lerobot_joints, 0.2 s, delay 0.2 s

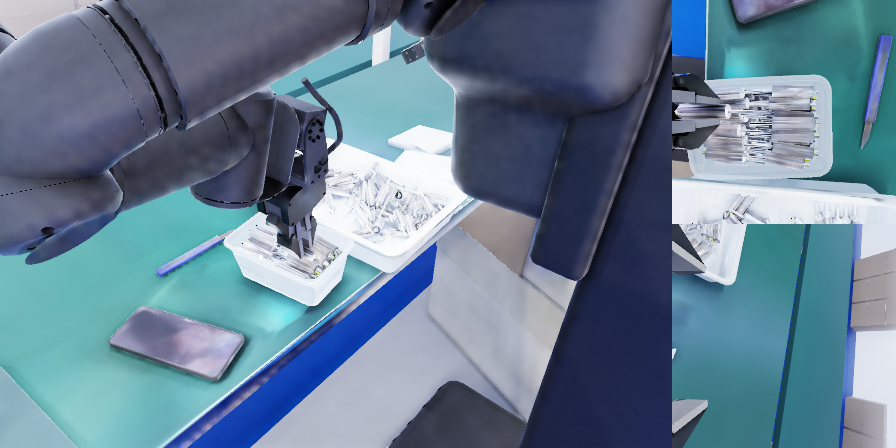R joints 22 -11 -26 -152 0 70 42, 360 -321 219, 79 23 -57, 28 -96 -1, 107. L joints -41 76 -85 -145 128 7 66, 193 166 103, 7 -16 -99, 11 -98 16, 14. Camera -250 588 571, 54 -61 -58, -75 -66 0
{"right_j1.pos": 22.0, "right_j2.pos": -11.4, "right_j3.pos": -26.4, "right_j4.pos": -151.8, "right_j5.pos": 0.4, "right_j6.pos": 69.8, "right_j7.pos": 41.9, "right_grip.pos": 100, "left_j1.pos": -40.8, "left_j2.pos": 76.2, "left_j3.pos": -84.5, "left_j4.pos": -145.1, "left_j5.pos": 127.9, "left_j6.pos": 7.4, "left_j7.pos": 66.0, "left_grip.pos": 13}

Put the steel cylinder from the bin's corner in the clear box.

{"right_j1.pos": 22.0, "right_j2.pos": -11.4, "right_j3.pos": -26.4, "right_j4.pos": -151.8, "right_j5.pos": 0.4, "right_j6.pos": 69.8, "right_j7.pos": 41.9, "right_grip.pos": 100, "left_j1.pos": -40.2, "left_j2.pos": 77.2, "left_j3.pos": -84.7, "left_j4.pos": -145.2, "left_j5.pos": 127.5, "left_j6.pos": 6.0, "left_j7.pos": 64.9, "left_grip.pos": 0}
